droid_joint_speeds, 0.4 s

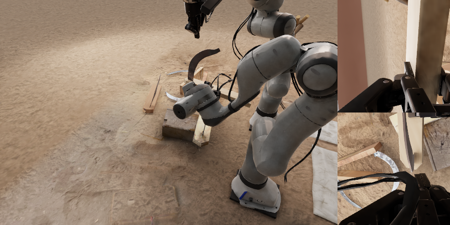R joints 2 15 51 -53 -25 48 52, 403 -1 607, -6 -30 -95, 19 93 -31, 0. L joints 12 -22 -20 -158 -85 95 49, 316 -45 315, -12 -96 -24, 4 24 -97, 25. Camera 110 861 943, 34 -67 -66, -89 -45 -1

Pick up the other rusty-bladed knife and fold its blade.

[0.03, 0.01, 0.00, 0.02, -0.01, -0.01, 0.02, 1.00, -0.02, 0.22, 0.03, 0.03, -0.06, -0.19, 0.19, 1.00]
